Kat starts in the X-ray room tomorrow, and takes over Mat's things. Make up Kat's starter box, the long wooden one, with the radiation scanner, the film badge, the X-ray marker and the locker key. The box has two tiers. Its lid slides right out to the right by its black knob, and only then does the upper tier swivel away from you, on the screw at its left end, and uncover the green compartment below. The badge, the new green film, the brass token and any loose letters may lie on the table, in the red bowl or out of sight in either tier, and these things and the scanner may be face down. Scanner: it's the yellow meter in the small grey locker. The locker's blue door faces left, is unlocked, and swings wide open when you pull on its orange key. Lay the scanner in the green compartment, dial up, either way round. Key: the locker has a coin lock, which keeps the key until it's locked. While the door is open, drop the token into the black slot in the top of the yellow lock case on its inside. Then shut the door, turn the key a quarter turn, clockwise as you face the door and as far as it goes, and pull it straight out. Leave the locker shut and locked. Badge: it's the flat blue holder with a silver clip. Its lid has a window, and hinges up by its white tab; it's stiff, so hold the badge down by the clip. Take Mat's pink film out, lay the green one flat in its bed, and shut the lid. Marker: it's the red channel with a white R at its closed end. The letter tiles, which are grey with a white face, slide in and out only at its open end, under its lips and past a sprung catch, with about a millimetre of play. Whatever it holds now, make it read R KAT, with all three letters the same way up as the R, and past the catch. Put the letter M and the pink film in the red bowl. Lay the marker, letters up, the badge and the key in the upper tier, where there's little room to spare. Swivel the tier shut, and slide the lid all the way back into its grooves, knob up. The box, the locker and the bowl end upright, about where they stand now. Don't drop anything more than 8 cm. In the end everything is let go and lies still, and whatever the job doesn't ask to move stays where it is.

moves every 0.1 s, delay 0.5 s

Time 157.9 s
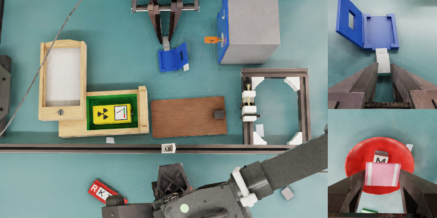C580 R500688234501600501486499599039 L495699325502553415400501499013

L496506504
L496505504
L496505504
R502505501501499501490 L496505504
R504510502502499502490 L496505504
R506512501502498502490 L496505504
R505511501 L496505504
R504507500 L496505504
R503508501 L495506504
R503508502 L496506505
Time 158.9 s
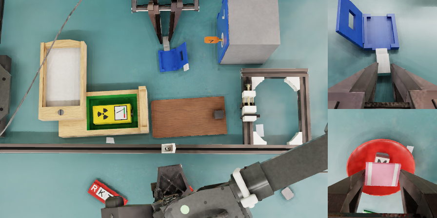C580 R500689234499600502486498599039 L495699325502553415400501499013

R502509501 L496505504
R503511502 L496505504
R503511502 L496505504
R504510502 L495506504
R505511503 L495506505
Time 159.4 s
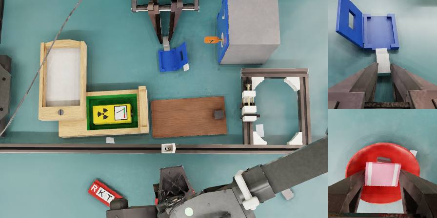C580 R500692233496600502485497599039 L495699325502553415400501499013

R505510503 L496505504
R505510503 L496505504
R505510503 L496506505
R504508502 L496506504
R502504501 L496505504
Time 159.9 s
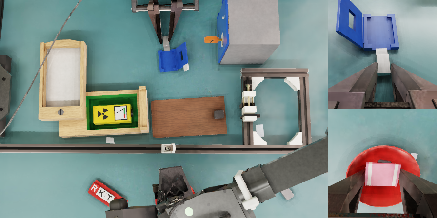C580 R499692233495600502485498599039 L495699325502553415400501499013

R501502501 L496505504
R502502501 L495506505
L496506504
L496505504
L496505504
R499498499 L496505504
